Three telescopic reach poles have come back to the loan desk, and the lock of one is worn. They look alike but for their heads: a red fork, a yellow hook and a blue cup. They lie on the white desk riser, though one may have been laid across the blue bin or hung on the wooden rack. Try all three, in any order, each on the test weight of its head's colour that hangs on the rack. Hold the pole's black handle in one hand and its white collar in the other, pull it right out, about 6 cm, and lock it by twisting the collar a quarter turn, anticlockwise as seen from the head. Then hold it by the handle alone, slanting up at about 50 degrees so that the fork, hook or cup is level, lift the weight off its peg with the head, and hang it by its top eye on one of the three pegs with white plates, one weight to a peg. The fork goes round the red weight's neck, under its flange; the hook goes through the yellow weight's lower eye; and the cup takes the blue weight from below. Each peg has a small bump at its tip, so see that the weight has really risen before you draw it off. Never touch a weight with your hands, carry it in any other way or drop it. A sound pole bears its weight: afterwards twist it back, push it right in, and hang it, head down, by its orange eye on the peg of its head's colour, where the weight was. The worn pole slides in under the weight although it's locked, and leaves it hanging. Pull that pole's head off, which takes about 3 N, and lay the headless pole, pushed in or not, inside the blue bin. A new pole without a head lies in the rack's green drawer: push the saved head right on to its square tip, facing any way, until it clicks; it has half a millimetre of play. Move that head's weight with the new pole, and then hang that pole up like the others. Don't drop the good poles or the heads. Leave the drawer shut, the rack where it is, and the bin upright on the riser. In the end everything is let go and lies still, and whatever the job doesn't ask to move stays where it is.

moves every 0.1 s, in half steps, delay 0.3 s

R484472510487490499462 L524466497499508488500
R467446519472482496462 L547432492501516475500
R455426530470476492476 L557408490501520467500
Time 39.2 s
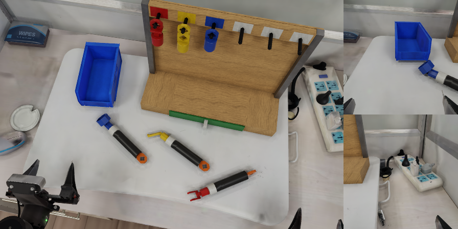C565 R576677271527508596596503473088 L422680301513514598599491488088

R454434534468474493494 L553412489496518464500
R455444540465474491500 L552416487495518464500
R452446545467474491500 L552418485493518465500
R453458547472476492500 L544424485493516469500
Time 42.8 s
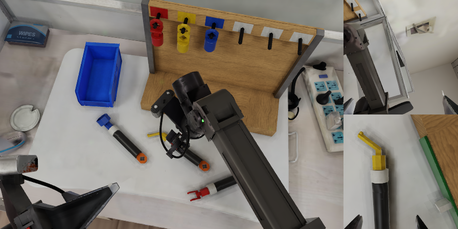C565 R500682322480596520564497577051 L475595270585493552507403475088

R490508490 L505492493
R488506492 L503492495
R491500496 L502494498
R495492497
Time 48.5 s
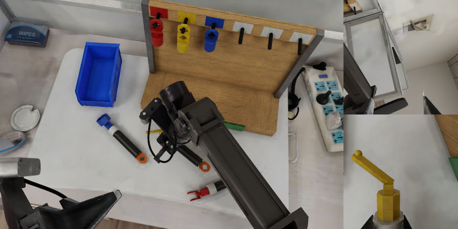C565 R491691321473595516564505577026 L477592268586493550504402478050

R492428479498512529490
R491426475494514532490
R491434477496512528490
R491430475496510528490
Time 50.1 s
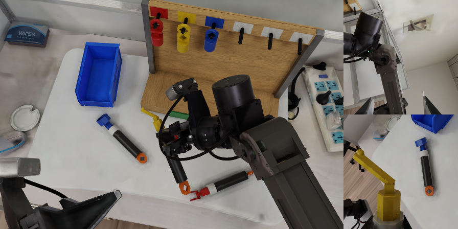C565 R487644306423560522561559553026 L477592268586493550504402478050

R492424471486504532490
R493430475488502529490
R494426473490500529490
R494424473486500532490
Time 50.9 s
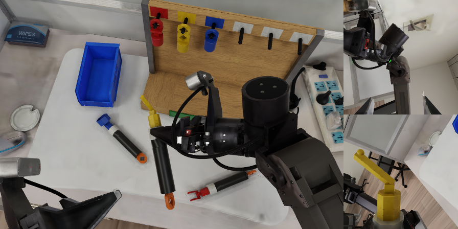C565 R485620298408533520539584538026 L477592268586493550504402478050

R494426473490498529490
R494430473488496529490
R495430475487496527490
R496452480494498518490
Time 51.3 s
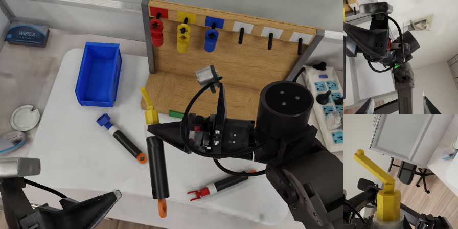C565 R484609295404520520526591532026 L477592268586493550504402478050

R497462484495498515490
R497462486493498516490
R497460486493496516490
R499464486495496515490
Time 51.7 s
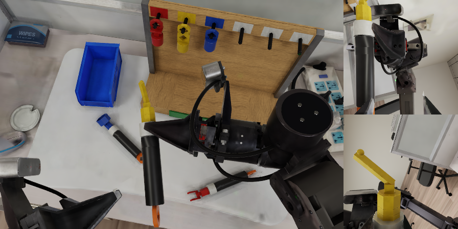C565 R483599291402506518511596525026 L477592268586493550504402478050

R499470486497498513490
R499472488498500511490
R500474492500500508490
R500476492
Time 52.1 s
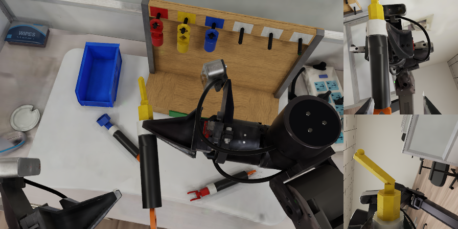C565 R483595290401499517503598521026 L477592268586493550504402478050

R498478492
R498478492
R499484496
R500492500
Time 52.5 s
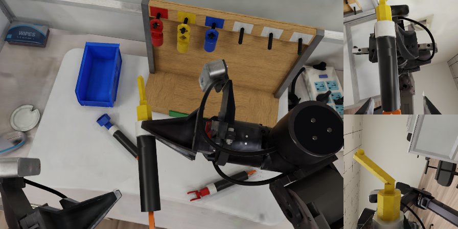C565 R482592289401495516498598519026 L477592268586493550504402478050

R500494502
R500494502
R500494502
R500496502
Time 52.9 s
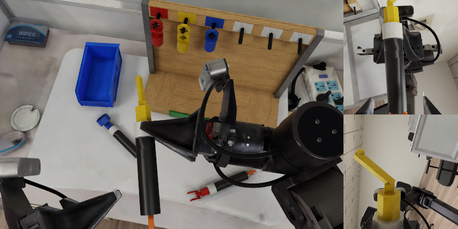C565 R482590287401495515498598519026 L477592268586493550504402478050

hold
hold
hold
L515500515497502495500
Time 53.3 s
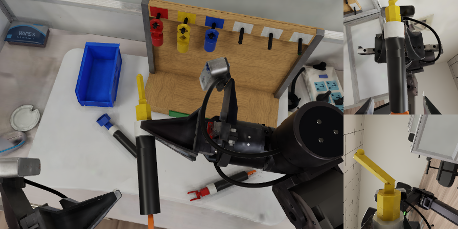C565 R482589288401494516498598520026 L477592268586493550504402478050

L531500528494502493500
L533498522494506491500
L530496514496506493500
L523490513499504494500
L521488512
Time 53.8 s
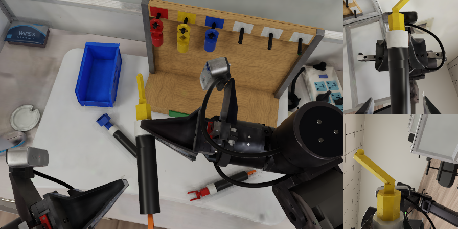C565 R482589288401494516498598520026 L480593272586492551503402480050

L516488509
L512488508
L511490506
L513492505
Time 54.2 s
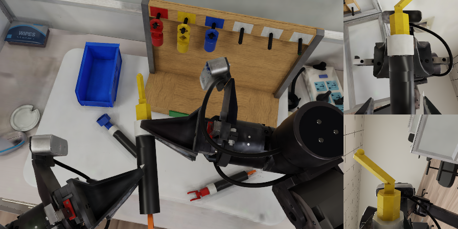C565 R482589288401494516498598520026 L485593275586492550502402481050

L509492504
L505494503
L503496503500498498500
L500496502500498498460
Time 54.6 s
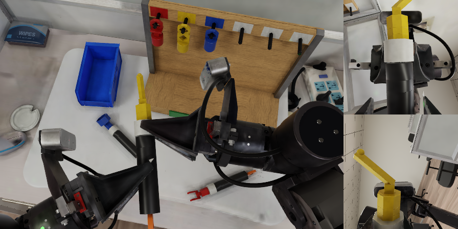C565 R482589288401494516498598520026 L487592276586492550502402481050

L500496500500500498460
L498494500500500498464
R500496498 L498502500500500500476
L498502500500500500477
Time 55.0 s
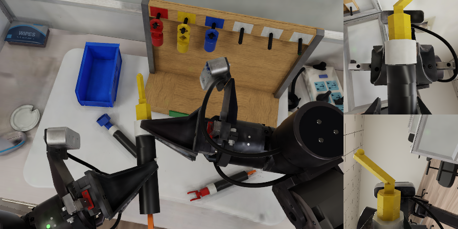C565 R482589288401495516498598519026 L488592277586492550502402481030

L498500500500500500477
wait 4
R501494522
R499488543
R497488556 L502506500
R497490554 L502506500
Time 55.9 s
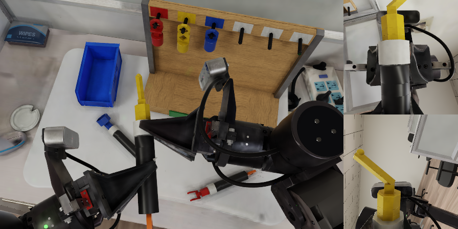C565 R482589288401495516498598519026 L488592276586491549501402481024

R499494535 L502506500
R500496529 L502506500
R500496529 L502504500
R500496527 L502504500
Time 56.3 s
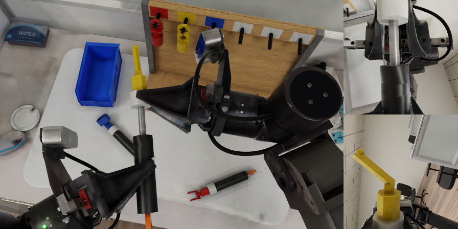C565 R481587297401494516497598519026 L488591277586490550500402480024

R499496523
R501498514
R504500509
R506498507 L503502497
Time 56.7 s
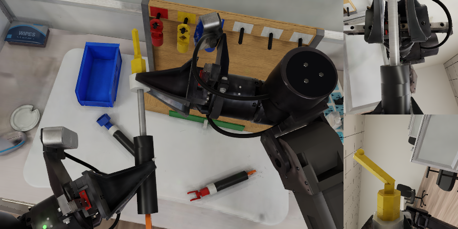C565 R480586303401494515497598519026 L488591277586491550501402480024

R507494503500500510490 L503502497501506485490
R508492500501498522490 L501500496502508471490
R510484500500498531490 L503492493504510460490
R510476498499498533490 L502484491505512458490
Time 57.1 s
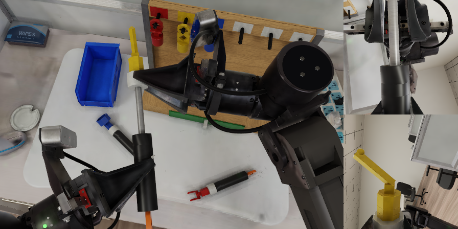C565 R480586304401494514497598519026 L487592277585490551500402480024

R507478503499500533490 L499482494505512456490
R505486505497498533490 L499484494505512456490
R508484507495500534490 L498484492505512456490
R507484505495500534490 L496486493505512456490
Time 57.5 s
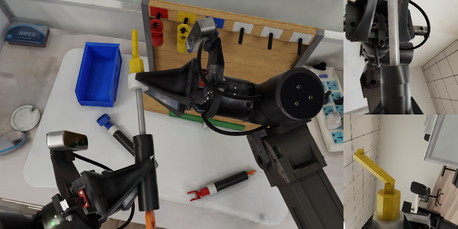C565 R480588304402481511483597517026 L488592277583473548481404479024

R506484507495500534490 L494486493505512456490
R506486507495500536490 L495486495503512456490
R506486507493498536490 L495488495503512456490
R506488507493498536490 L493490495503512456490
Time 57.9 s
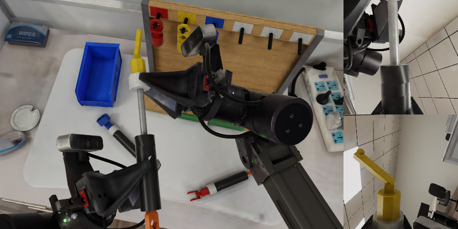C565 R480587304407463507464592515026 L488591277575448542454414477024

R505488505493498534490 L493492495503512456490
R505486505493498534490 L493494495503512456490
R503488505495500524490 L495494495502508473490
R504492507495502513490 L495498497499504488490
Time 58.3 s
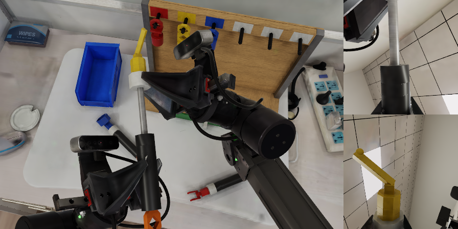C565 R480586304416447505447584511026 L488590277560429536432430478024

R504492509495504507490
R504494509495504505490
R504494509495504505490
R504494509493504506490
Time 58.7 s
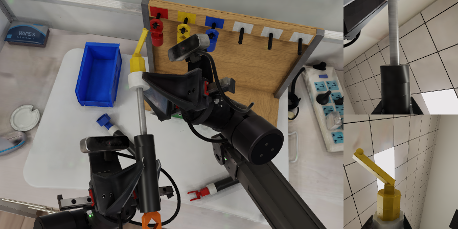C565 R480585303421439503439579510026 L487589276551420533422441479024

R504494509495504505490
R504494509495504505490
R506494509497504505490
R506494509497504505490
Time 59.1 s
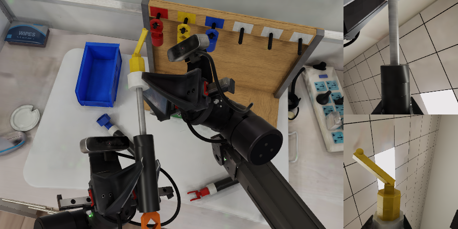C565 R480585303421438504439578510026 L487589276550420533421442479024

R506494507497504505521
R506494507497504505521
R503498503498502502517
R489512486506494491500 L485486499503496495490
R486514484506492489500 L484484499505496493490
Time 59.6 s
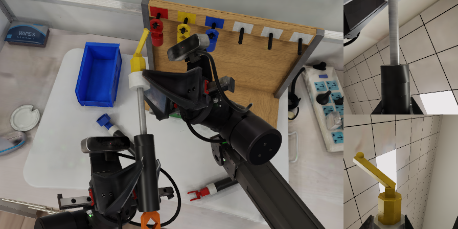C565 R481584305424435508436576509036 L488591276552421534422441481024

R489512486506492491500 L486486501503496495490
R492510490505496493500 L490490500
R516518488503498495500 L498498502
R538530488503498495500 L504504507
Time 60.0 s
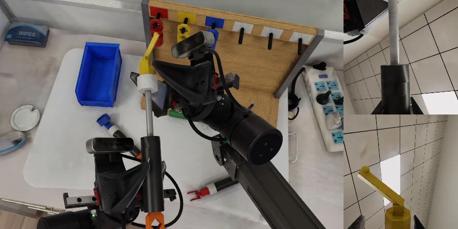C565 R482584305425435509435576509046 L488591277552422533422440482024

R550538494 L514516519500488510490
R547542500500498502500 L523526530498476521490
R543542499504510499500 L531538538496468529490
R542536495509522494500 L534546544496466531490
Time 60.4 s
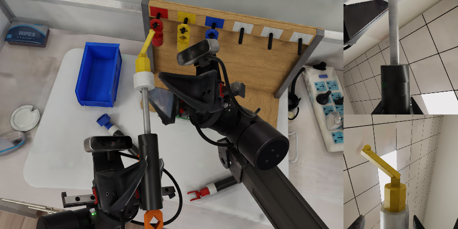C565 R486588303423437506437577510046 L488591277552421534422440480024

R546528494516532490500 L534548546497468533490
R544526495520534490500 L532548544499468533490
R540532498518532488500 L528548543499468535490
R540532498518532488500 L525550542499470535490
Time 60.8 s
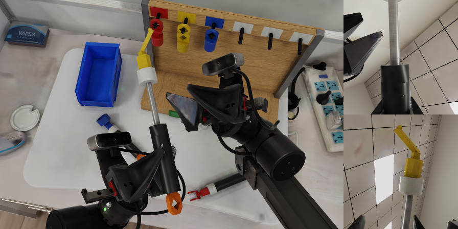C565 R495595303423438512440578518046 L493598284557431545438428468024

R542532497518532488500 L521552543500470537490
R543532499519532486500 L519554541502472536490
R543532499519532484500 L517554539502472536490
R543532499517532484500 L516552537502474536490
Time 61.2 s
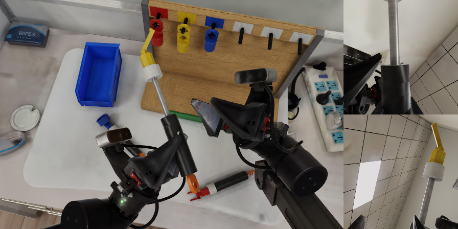C565 R504600302422441521451579538046 L498607292560444557462417459024

R541532500517530484500 L512552536502474538490
R541534500517530482500 L509552535502474538490
R541534500516530480500 L507554533502476538490
R541534500516528480500 L505554534502476540490
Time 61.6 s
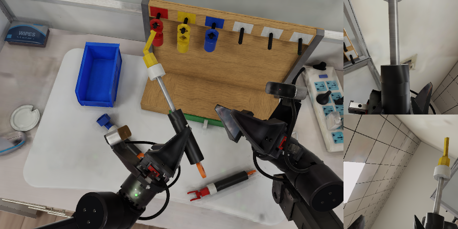C565 R513605301422445531468577555046 L501617299561458567490412454024

R543536501516528480500 L503554532502476540490
R543536501516528478500 L501552533502478540490
R543534499516528478500 L498552531502480540490
R541534500515526476500 L496552529503480542490
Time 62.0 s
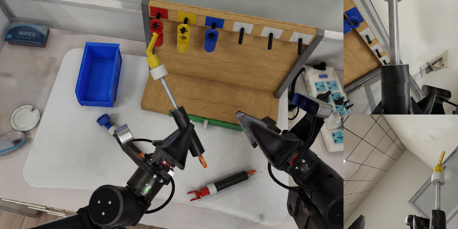C565 R521610300423450540488573567046 L502628305559472576518413454024

R541536500513526477500 L493554526503480542490
R543536499513526477500 L491554526503480542490
R543536501515526474500 L489552525503482542490
R543536501515524474500 L489550525503484542490
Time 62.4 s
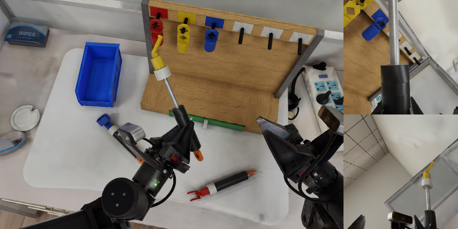C565 R530615300424456548510566575046 L501638311555486583546422457024

R543536499513524475500 L487548523503484542490
R543536499513522473500 L484548522501484543490
R543536499513522473500 L482548520501484545490
R543538499513522473500 L480548521501486545490
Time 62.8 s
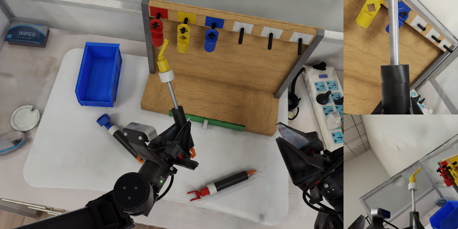C565 R538621299427462557532555577046 L500647315548498588568438461024

R543536499512522471500 L477548519501486545490
R543536499512520471500 L477546517501486543490
R543536499510520471500 L475544518501488543490
R543536499510520469500 L473542516499488545490
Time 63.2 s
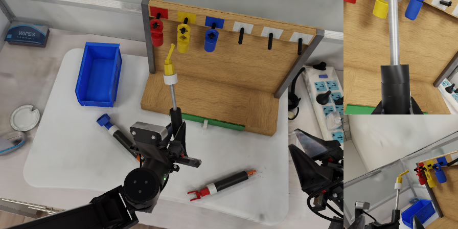C565 R547626298430469565551541575046 L497657318540510591586460467024

R540534498510518471500 L475536516499488543490
R535532499507514476500 L481528514500490537490
R529526500506510480500 L483522514500492529490
R516518501503506487500 L488512509499494516490
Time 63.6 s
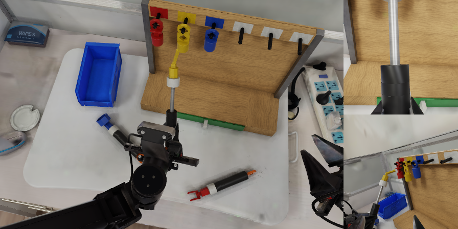C565 R555631297434475571566526571046 L493664321531519593594482472024

R513518501502506489500 L492504510502496508490
R515520501500506490500 L497500513
R516518501501506487500 L499496515
R515516501501506487500 L501494514
